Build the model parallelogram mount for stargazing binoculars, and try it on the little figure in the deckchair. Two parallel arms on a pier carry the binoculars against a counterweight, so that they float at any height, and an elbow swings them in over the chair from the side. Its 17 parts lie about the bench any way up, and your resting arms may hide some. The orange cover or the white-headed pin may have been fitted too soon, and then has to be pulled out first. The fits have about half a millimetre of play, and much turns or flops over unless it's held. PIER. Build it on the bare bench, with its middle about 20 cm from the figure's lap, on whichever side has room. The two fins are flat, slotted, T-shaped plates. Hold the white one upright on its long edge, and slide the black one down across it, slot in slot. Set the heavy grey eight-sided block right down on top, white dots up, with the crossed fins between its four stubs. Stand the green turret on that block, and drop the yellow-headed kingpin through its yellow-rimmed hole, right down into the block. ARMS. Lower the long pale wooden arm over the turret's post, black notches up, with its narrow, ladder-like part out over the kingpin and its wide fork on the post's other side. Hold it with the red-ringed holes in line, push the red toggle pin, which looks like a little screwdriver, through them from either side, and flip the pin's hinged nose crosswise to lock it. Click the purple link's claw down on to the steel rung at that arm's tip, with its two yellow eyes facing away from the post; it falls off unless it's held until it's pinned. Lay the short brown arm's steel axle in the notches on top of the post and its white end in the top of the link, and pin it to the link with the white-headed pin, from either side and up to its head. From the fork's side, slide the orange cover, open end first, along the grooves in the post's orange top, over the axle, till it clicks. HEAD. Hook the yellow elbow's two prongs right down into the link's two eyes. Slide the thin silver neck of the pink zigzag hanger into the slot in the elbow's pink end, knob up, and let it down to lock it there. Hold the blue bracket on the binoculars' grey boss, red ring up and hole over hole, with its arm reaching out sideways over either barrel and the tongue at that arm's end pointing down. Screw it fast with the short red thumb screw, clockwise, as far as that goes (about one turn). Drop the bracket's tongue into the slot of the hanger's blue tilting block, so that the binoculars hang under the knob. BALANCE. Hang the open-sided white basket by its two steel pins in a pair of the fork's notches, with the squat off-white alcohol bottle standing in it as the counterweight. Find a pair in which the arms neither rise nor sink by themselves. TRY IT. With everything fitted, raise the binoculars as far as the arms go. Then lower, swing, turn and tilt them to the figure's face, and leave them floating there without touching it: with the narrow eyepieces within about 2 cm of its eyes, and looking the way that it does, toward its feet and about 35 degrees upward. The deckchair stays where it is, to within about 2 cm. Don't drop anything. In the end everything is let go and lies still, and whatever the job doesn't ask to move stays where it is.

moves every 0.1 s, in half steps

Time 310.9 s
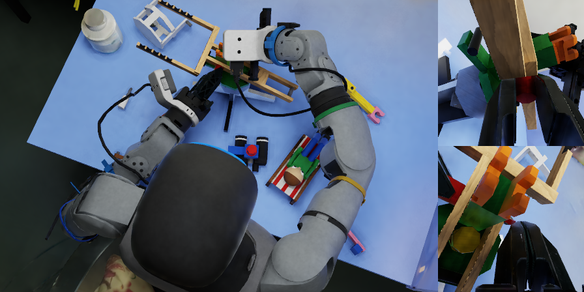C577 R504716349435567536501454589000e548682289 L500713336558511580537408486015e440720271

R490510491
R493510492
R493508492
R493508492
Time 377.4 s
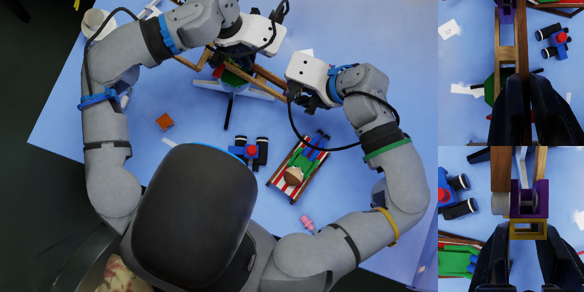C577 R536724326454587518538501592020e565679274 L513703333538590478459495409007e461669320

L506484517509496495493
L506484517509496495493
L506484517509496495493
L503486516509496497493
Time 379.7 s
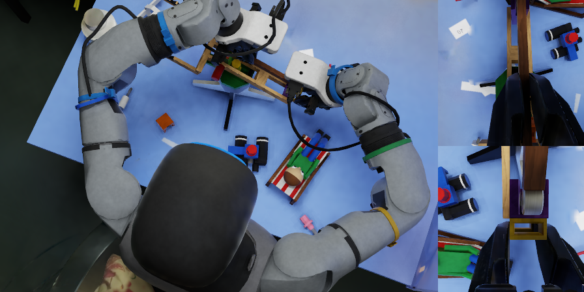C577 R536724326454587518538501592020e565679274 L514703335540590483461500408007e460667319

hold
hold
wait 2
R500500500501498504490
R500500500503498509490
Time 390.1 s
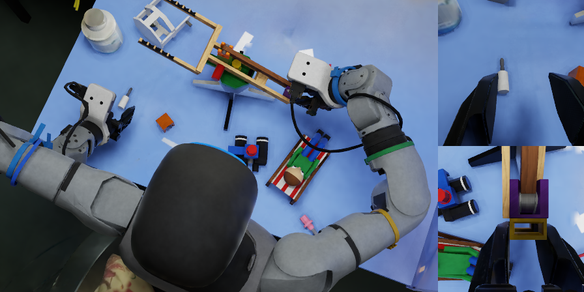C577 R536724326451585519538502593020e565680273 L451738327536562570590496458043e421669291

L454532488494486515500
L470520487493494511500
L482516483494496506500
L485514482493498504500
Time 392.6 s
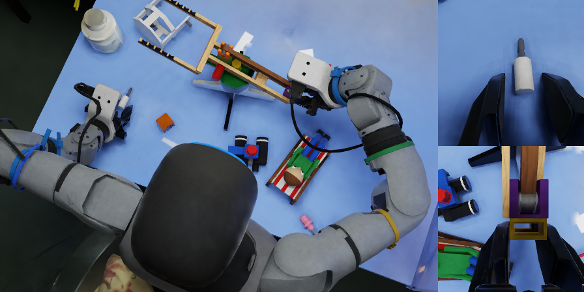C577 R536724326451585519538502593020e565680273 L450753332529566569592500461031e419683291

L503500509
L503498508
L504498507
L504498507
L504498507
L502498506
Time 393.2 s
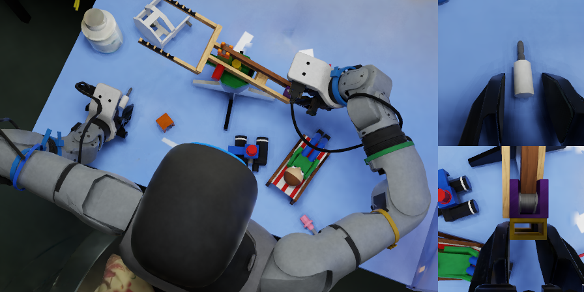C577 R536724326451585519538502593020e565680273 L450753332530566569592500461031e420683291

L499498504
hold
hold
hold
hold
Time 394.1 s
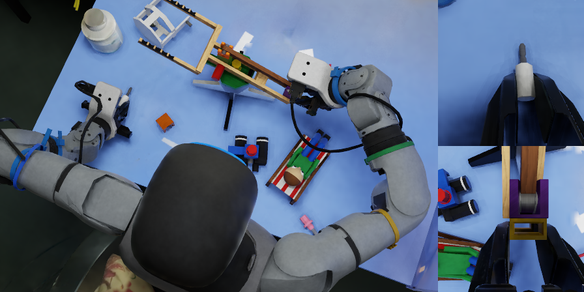C577 R536724326451585519538502593020e565680273 L450753333529566570592500462013e420683291

L501500497498500501487
L499500498500500500487
hold
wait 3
L498490501
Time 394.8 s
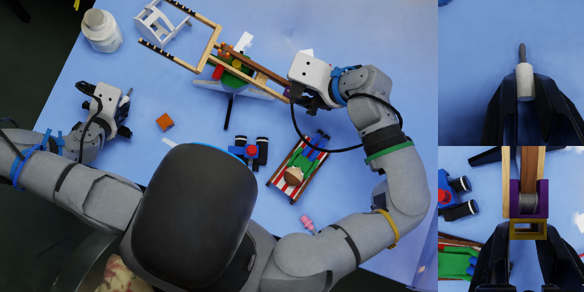C577 R536724326451585519538502593020e565680273 L450752333529566570592500462013e420683291

L498478501
L502468499
L504466499
L504456488501498496490
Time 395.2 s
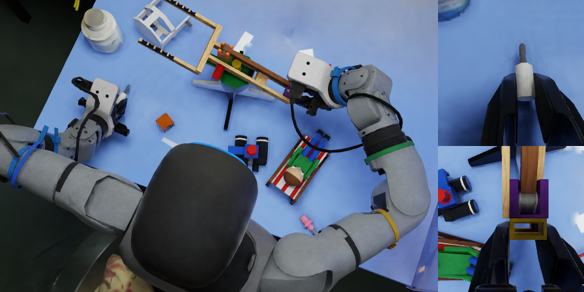C577 R536724326451585519538502593020e565680273 L450747333528566570592501462013e420677291

L502448476502496495490
L503430454507490489490
L504420437507488485490
L507410428511488482490
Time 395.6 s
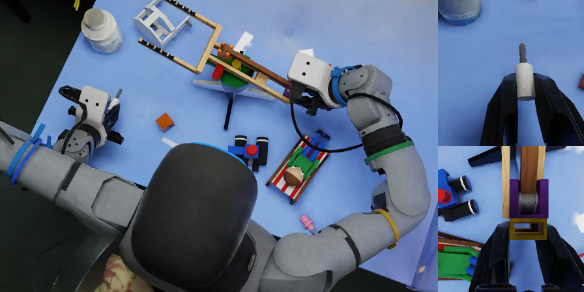C577 R536724326451585519538502593020e565680273 L448735325526562574594499467013e421667291

L507410428511488482490
L509420434509488482490
L507432440507490483490
L507444445505490484490
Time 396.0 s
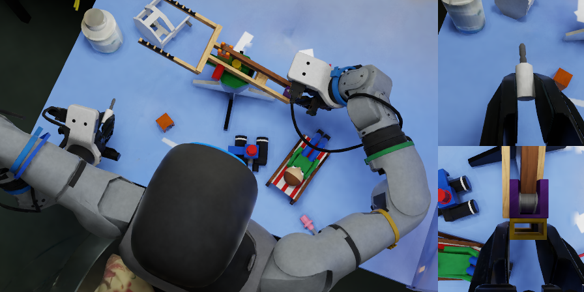C577 R536724326451585519538502593020e565680273 L449721316526554580596494473013e423662291

L505450446502492487490
L507458445499492485490
L509460446498492482490
L516474448494490477490
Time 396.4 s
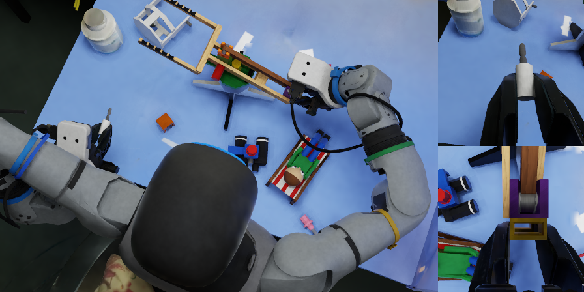C577 R536724326451585519538502593020e565680273 L450713309526549583596486478013e422662290

L523482450490490472490
L531504462487492468490
L538520474485494467490
L544544491482496466490
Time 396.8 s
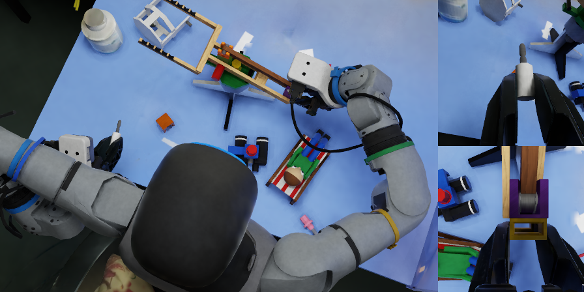C577 R536724326451585519538502593020e565680273 L456714303533548581592465483013e420669289

L546558503479496465490
L542566511479498469490
L537568515478498474490
L534570514477498476490
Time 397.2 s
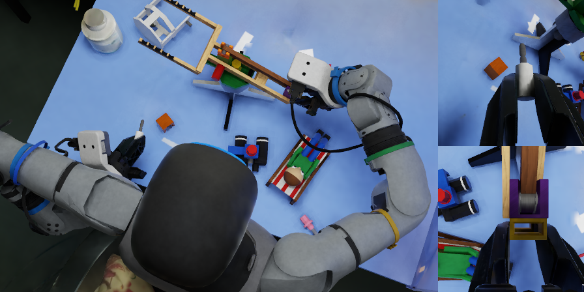C577 R536724326451585519538502593020e565680273 L465723307543547577583446487013e419681289

L534572512477500476490
L533570510478502478490
L531566510478502480490
L530560507480500484490
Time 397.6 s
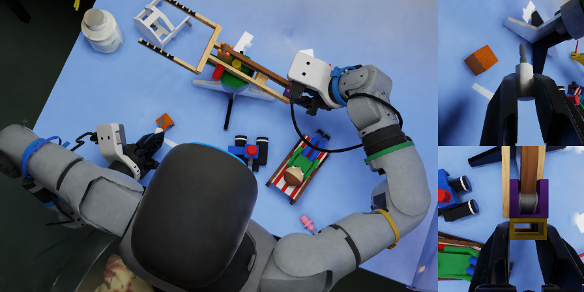C577 R536724326451585519538502593020e565680273 L472733311551546572573432492013e422690294

L527556505482500485490
L531548504485502486490e514526504
L534542507487504486490e508520497
L551530512488504483490
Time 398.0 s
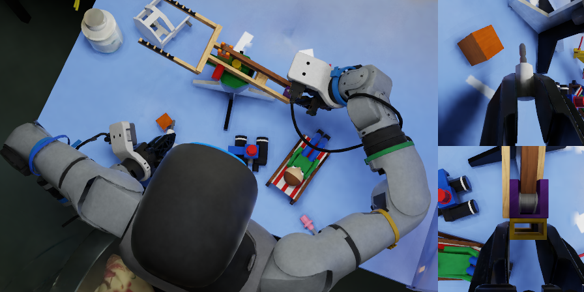C577 R536724326451585519538502593020e565680273 L477741312556548568567425498013e426696296

L570522518490506478490
L579512513493508479490
L580502513496508482490e524536502
L585482509499508485490e526534502
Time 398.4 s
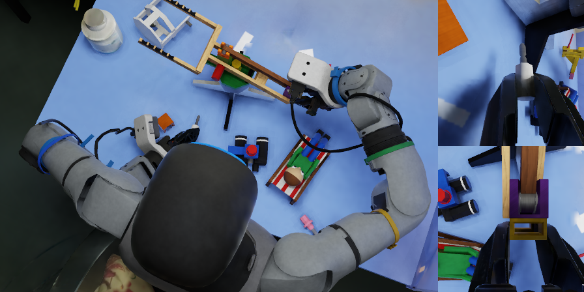C577 R536724326451585519538502593020e565680273 L490744315562545564558419500013e431701298

L589466507504510488490
L588450504509510490490
L576446499511510494490
L566444496511508496490
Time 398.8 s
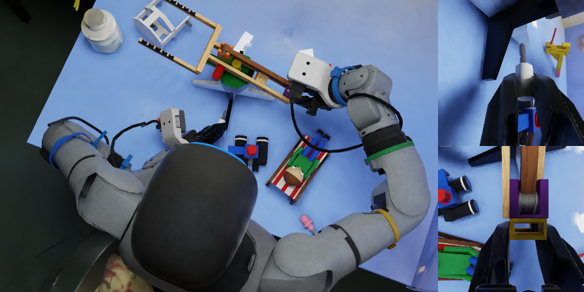C577 R536724326451585519538502593020e565680273 L503738317566541563556418495013e437706300

L562442496511508496490
L571432492511508496490
L578424492514510497490
L586416492516510497490
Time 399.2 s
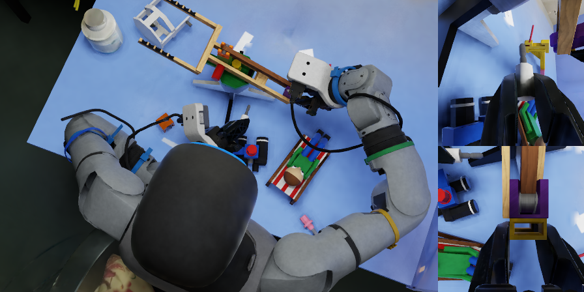C577 R536724326451585519538502593020e565680273 L514729316568538563557419488013e446708304

L582416493516510497490e570508520
L572424494514508497490e565504516
L560434496512506498490
L546446497511506496490
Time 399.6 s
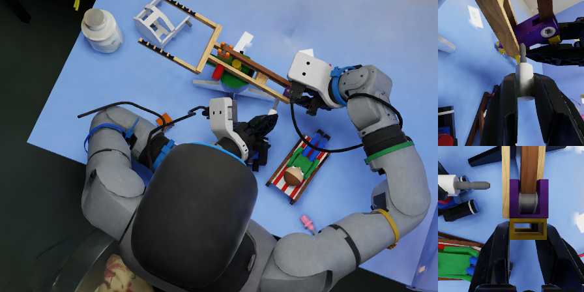C577 R536724326451585519538502593020e565680273 L525718315570534563557420481013e456708307

L534460499509504497490
L519476500506502498490
L514482497
L509486497
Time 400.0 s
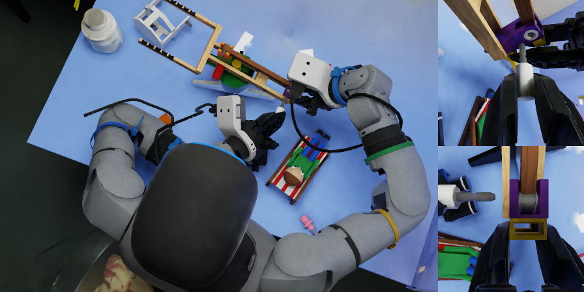C577 R536724326451585519538502593020e565680273 L528716316569534563558421479013e459708308

L508484497502502495490
L508484497502504495490
L509484497502504495490
L507486496501504496490
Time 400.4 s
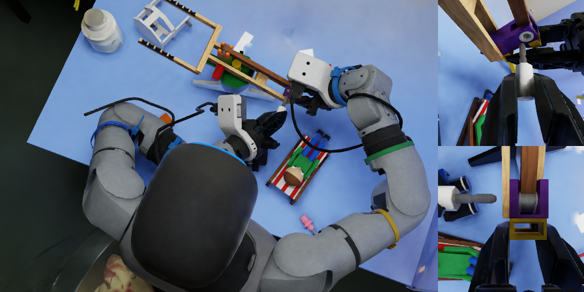C577 R536724326451585519538502593020e565680273 L528715316570533563557421478013e460707309

L503492497
L503494497
L502498499
hold
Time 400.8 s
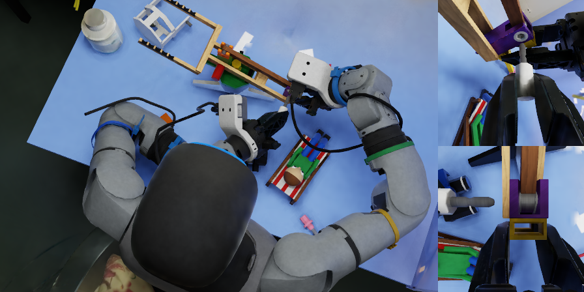C577 R536724326451585519538502593020e565680273 L529714315571532562556420477013e460707309

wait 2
L501500502
L502500506502498499490
L502500506
L501500510
L500500506
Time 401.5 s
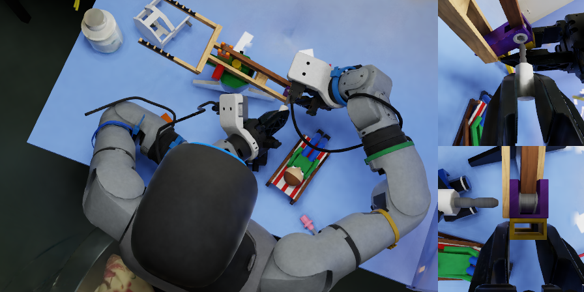C577 R536724326451585519538502593020e565680273 L529714316571531563556420477013e460707309

L499500504
hold
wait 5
L500502506
L501502510497498499490
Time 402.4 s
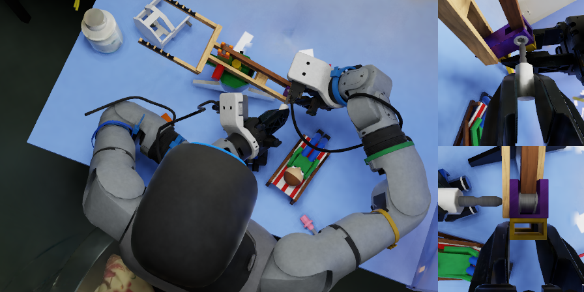C577 R536724326451585519538502593020e565680273 L529714317571532563556420477013e460707309

L505502513
L507500514
L506500511
L505500513
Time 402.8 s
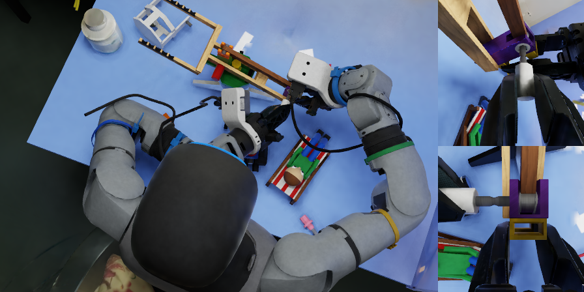C577 R536724326451585519538502593020e565680273 L530714319571531563555419478013e460706310

L505500513
L505500513
L505500513
L505500515
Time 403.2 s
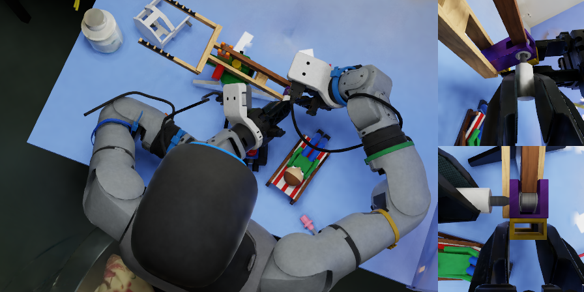C577 R536724326451585519538502592020e565680273 L531714321571532563555419479013e460705310

L505500515
L505500513
L504500511
L504500511
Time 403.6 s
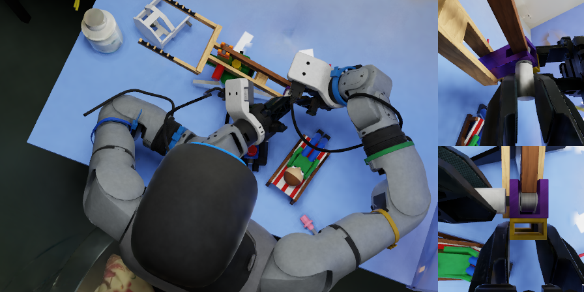C577 R536724326451585519538501592020e565680273 L532714323571532563555419479013e460704311

L503500508
L501500504
hold
hold
L501500502501500502514
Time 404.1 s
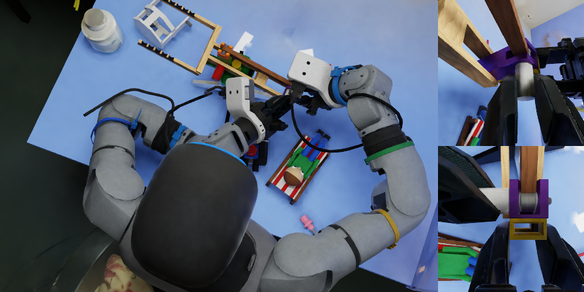C577 R537724326451585519538501592020e565680273 L532714323571532563555419479014e460704311

L501500502501500502509
L499500503500500500507
hold
hold
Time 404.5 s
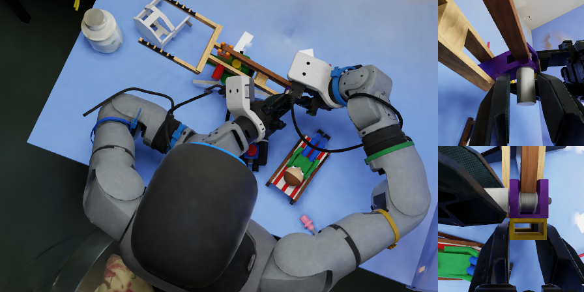C577 R536724326451585518538502593020e565680273 L532714324570532563556420478022e460704311

hold
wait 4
R500500500500500500514
R500500500500500500512
R500500500500500500510
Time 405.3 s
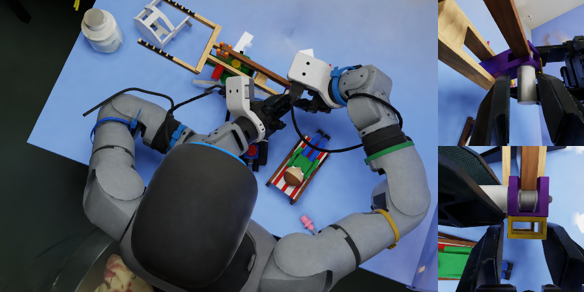C577 R536724326451585518538502593030e565680273 L532714324571532563555420478022e460704311

hold
hold
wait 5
L492496494
L484490491
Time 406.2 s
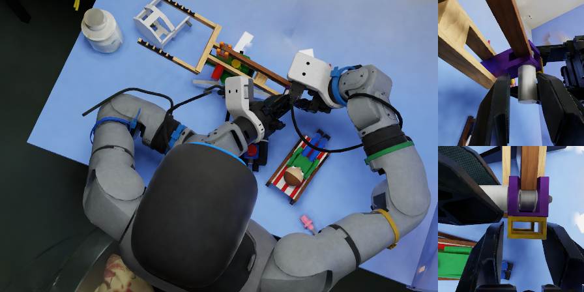C577 R536724326451585518538502593030e565680273 L531714324571532563555419479022e459704311

L476484487
L473484484
R508494497 L468478486502500499500
R515486495 L464470489503498497500
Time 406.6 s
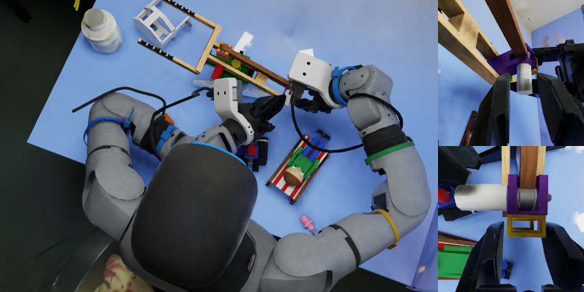C577 R537724325451585518538502592030e566679272 L526711322570532564555419479022e456703311

R523478492 L460450507504490488500
R525474492 L458432525507482478500
R525470487 L449416547511474471500
R525470481 L439406557514468468500
